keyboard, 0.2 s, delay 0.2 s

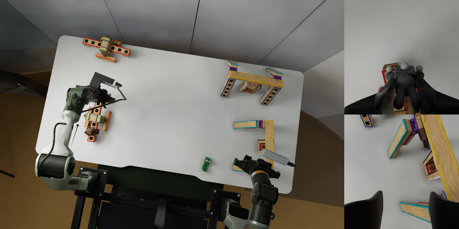R 308 1054 -50, 13 89 43, 95 1 -31, 49. L -296 1154 219, 9 97 22, 94 -1 -35, 27. Camera 1295, 0 99 11, 100 0 0

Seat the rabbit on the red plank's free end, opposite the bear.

L> a4 f4 s3 q1 x27
